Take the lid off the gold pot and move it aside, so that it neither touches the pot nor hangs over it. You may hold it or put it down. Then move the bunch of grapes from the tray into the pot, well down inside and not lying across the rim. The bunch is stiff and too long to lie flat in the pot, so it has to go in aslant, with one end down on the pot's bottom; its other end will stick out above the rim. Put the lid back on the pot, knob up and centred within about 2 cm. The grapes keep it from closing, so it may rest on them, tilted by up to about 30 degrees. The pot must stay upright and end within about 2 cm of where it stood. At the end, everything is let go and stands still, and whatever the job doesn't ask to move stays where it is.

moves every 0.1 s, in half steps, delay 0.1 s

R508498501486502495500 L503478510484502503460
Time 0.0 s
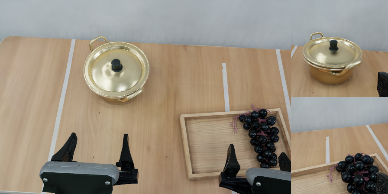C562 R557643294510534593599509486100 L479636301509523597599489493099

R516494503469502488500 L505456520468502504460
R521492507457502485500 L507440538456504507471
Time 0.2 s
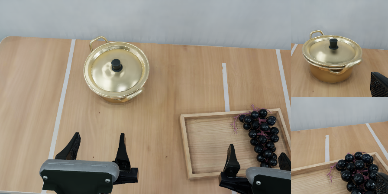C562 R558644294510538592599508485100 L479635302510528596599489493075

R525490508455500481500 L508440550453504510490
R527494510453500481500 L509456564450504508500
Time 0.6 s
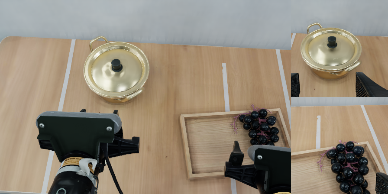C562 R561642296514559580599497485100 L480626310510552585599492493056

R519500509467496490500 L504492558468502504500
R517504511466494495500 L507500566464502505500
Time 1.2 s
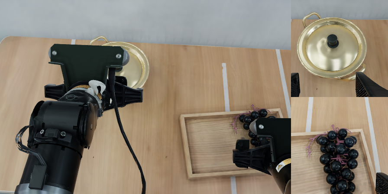C562 R564642299515578561599487491100 L481625326508574567600495493056

R515508515468492500500 L505530572468502504500
R515510515468492502500 L505538572466502506500
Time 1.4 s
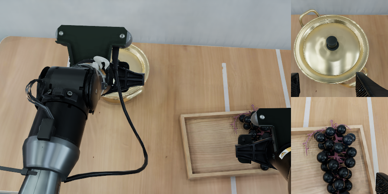C562 R566643300514583554599486494100 L482627332507580559600496494056

R517510515466490502500 L505544574466502506500
R513508509476494502500 L504532550476502506500
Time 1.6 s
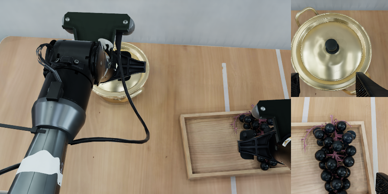C562 R567644301513587547599487498100 L482630338506586551600496494056

R511508509478494502500 L503534542478502504500
R511510509480494503500 L503536538480502503500
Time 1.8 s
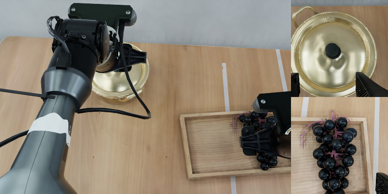C562 R568645302511591541599487501100 L482633343505589545600497494056

R513508511480494503500 L503538542480502503500
R511508507482494503500 L503536536482502503500
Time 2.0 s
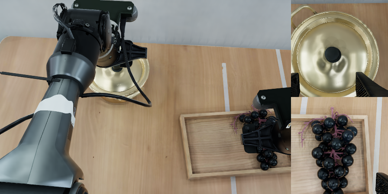C562 R568646303510593536599488503100 L482636346505591541600498494056

R508508505484494503500 L502530528484502503500
R506506504486496503500 L502524522488502503500
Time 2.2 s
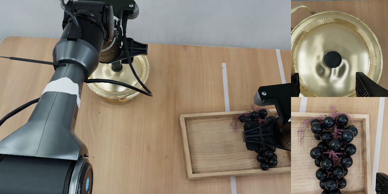C562 R569646304508594532599489506100 L482639349504593536600498493056

R508508505486496505500 L501514512492502503500
R509510507484494505500 L500506506
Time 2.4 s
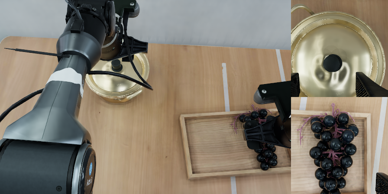C562 R569647305507595529599490507100 L482641350504594533600499493056

R511512507482494507500
R511512507482494505500
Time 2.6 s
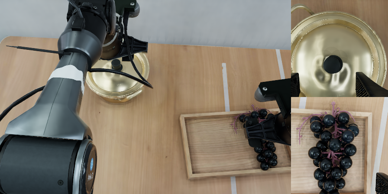C562 R570648306505597525599492509100 L482641351503594533600499493056

R511510507482494505500
R508510505484494505500
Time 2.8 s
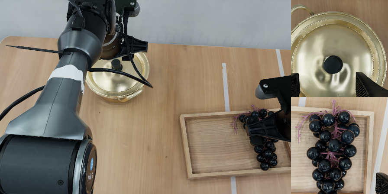C562 R571649306503598521599494511100 L482641351503594533600499493056

R506506502490496505500
R504502500494498502500
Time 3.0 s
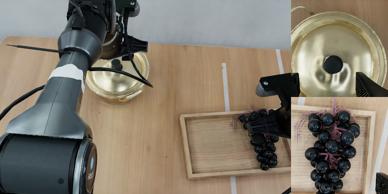C562 R571650307502598518599496513100 L482641351503595532600499493056

hold
hold
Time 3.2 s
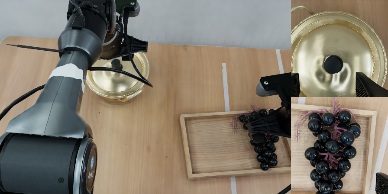C562 R571650307501599517599496513100 L482641351503595532600499493056

hold
hold
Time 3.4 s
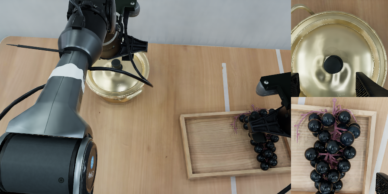C562 R571650307501599517599496514100 L482641351503595532600499493056

hold
hold
